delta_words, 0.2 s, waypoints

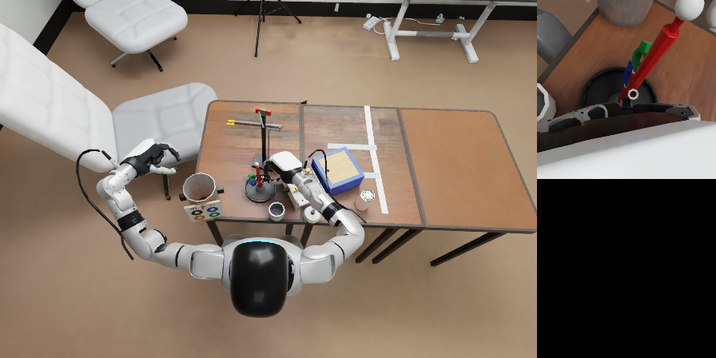R -2 979 553, -65 76 -10, -38 -21 90, 11, tips -19 123 165, -20 144 169, -20 111 95, -39 113 88, -57 125 83. L -291 803 503, 77 64 2, 1 -4 100, 26, tips 5 115 170, 5 154 172, 13 112 98, 34 115 95, 53 125 92. Camera 1067, 0 87 49, 100 0 0

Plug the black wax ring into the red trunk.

R right 2 down 8 near 2 tipnear 1 tipright 1 close 3t500499500i500500500l500500500 L right 0 tipaway 0 open 4t500501500i500499500
